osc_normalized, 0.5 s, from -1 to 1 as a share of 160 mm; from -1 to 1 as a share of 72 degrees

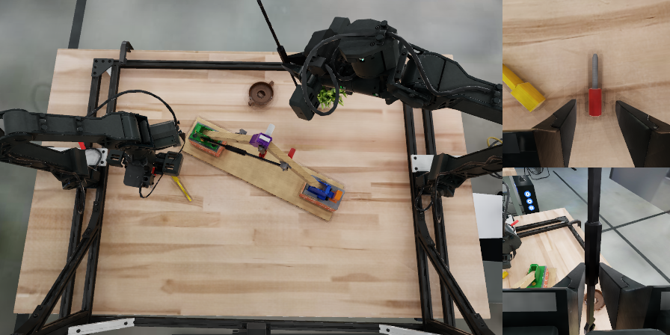R 172 -56 339, 44 76 -48, 88 -46 8, 13. L 27 291 23, -16 2 -99, 15 99 0, 36. Camera -170 12 913, 23 1 -97, 2 -100 0

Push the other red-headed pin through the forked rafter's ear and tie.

[0.000, 0.000, 0.000, 0.000, 0.000, 0.000, 1.00, -0.006, 0.004, -0.049, 0.000, 0.000, 0.000, 1.00]
